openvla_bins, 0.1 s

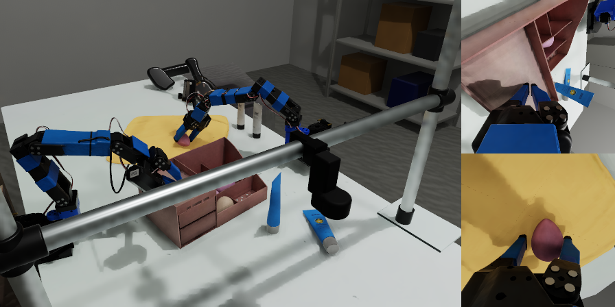R -133 -50 1107, -44 69 58, -75 6 -65, 44. L -107 52 778, 68 51 53, 68 -71 -19, 6. Camera 554, 0 -86 -51

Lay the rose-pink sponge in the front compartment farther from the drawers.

128 128 128 128 128 128 26 128 128 128 128 128 128 12
